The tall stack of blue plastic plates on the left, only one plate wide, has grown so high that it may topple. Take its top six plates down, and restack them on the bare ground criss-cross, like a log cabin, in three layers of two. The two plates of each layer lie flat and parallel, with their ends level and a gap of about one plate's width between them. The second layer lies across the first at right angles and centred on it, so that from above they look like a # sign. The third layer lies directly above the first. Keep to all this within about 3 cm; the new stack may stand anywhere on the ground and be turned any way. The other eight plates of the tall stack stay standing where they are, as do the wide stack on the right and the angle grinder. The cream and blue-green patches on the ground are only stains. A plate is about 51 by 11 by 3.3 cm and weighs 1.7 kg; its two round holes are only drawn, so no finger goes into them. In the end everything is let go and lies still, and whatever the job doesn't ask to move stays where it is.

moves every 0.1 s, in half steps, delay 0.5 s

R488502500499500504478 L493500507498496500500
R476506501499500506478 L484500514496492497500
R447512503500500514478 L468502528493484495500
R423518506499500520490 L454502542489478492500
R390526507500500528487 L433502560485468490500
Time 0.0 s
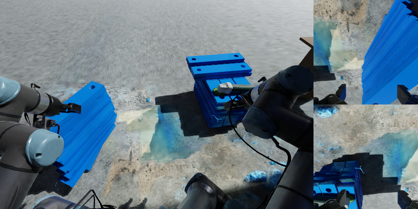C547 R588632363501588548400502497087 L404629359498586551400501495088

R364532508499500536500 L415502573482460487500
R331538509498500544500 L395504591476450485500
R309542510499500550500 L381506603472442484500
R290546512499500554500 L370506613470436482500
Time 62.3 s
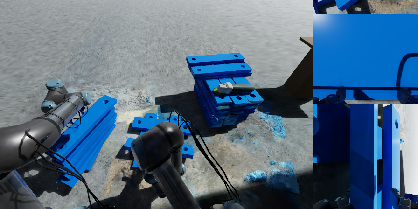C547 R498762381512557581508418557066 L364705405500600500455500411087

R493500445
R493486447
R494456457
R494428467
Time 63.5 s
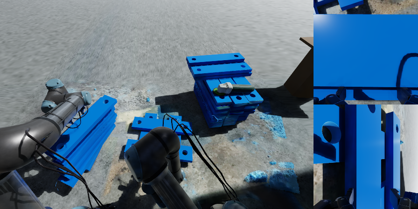C547 R496757369512557582508418556065 L364705405500600500455500411087

R332412530535430507500
R330416529535430509500
R332420530533430511500
R332420530533428513500
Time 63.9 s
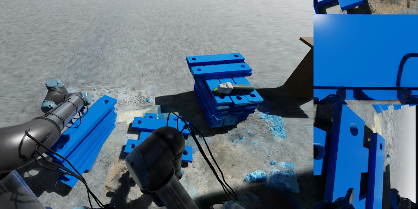C547 R485740369498550586499414550065 L364705405500600500455500411087

R332422530532428514500
R333422528530428516500
R333422528530428520500
R333420528527428522500
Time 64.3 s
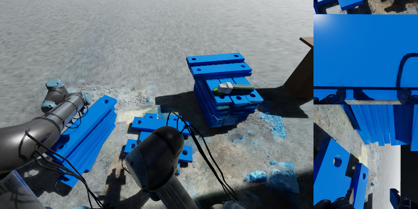C547 R465729373471537588489407536065 L364705405500600500455500411087

R331422527525428524500
R329422529523428525500
R325434539519438523500
R322446550516448518500
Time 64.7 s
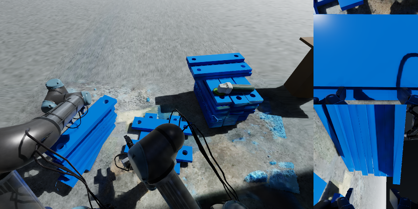C547 R445719377444524580487403520065 L364705405500600500455500411087

R335464556510466514500
R347478560505478507500
R369490555501488504500
R386498549500494502500
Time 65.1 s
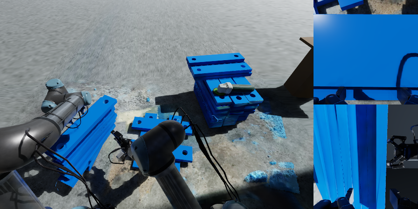C547 R424709381422509561494400506065 L364705405500600500455500411087

R401502545
R409504542
R422504538
R433504531
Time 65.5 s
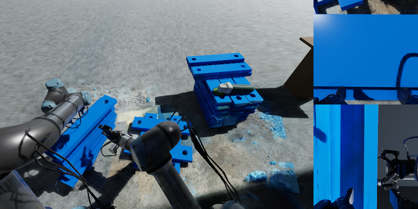C547 R404704388412500548500400500065 L364705405500600500455500411087

R453504522
R470506514
R483506508
R492506503
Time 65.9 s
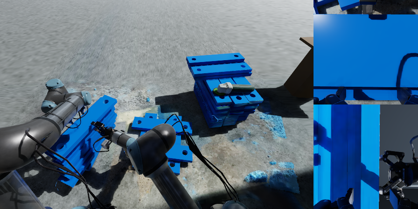C547 R391703393411499546501400499065 L364705405500600500455500411087

R496506501
R498506500
R498506500
R498506500
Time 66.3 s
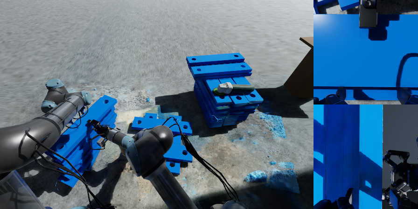C547 R385703396411499546501400499065 L364705405500600500455500411087

R498506500
R498504500
R498504498
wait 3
R500502500500500500460 L492502503
R500502500500500500460 L481502509
R502502500500500500460 L459502519
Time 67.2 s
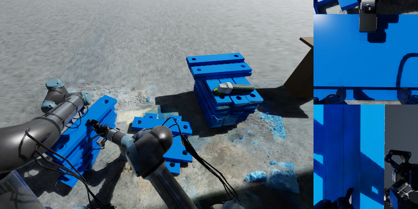C547 R384703397411500546500400500065 L364705405500600500455500411087

R500500500 L437502530
R500498500500500500460 L420504538
R500498500500500500460 L411504542
R500500500500500498465 L422522536
R500500500500500498465 L438538528
